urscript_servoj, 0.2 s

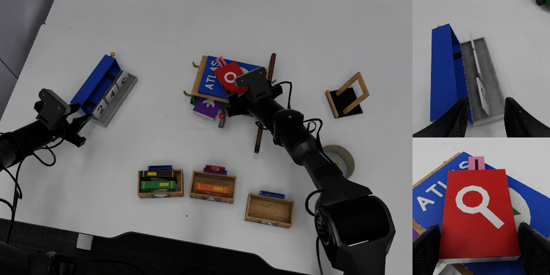R joints 24 121 -81 91 10 -99, 509 -34 130, 66 50 -56, 60 -80 0, 62. L joints 27 97 -37 79 -39 -32, 379 346 111, 75 -30 -59, -47 -87 -16, 32. Camera 30 -37 944, 38 7 -92, 19 -98 0
servoj([0.4231, 2.1126, -1.4210, 1.5968, 0.1666, -1.7321]) # right
rq_move(96) # right
servoj([0.4643, 1.6871, -0.6542, 1.3845, -0.6764, -0.5551]) # left
rq_move(173) # left

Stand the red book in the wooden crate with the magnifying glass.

servoj([0.4229, 2.1126, -1.4211, 1.5940, 0.1671, -1.7283]) # right
rq_move(203) # right
servoj([0.3586, 1.6062, -0.5876, 1.2949, -0.6962, -0.3988]) # left
rq_move(172) # left
